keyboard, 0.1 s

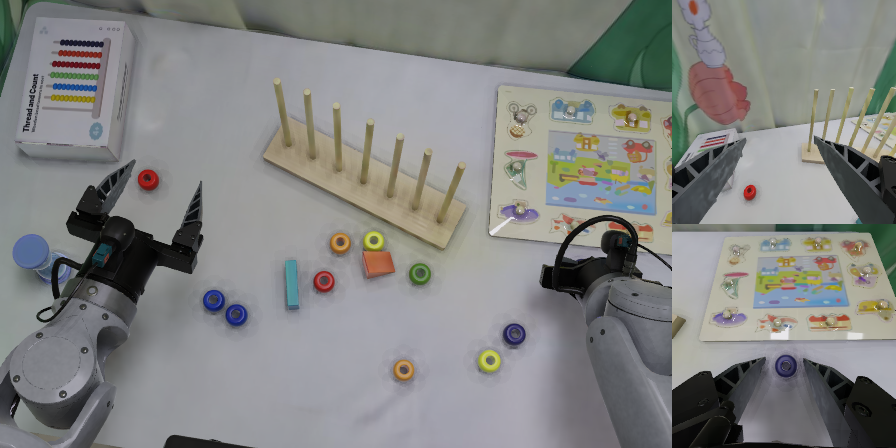R 323 1063 257, 7 86 50, 99 1 -15, 45. L -192 893 312, 29 26 92, 95 3 -30, 78. Camera 1092, 0 96 28, 100 0 0

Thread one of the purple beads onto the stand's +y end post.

R> f1 x1
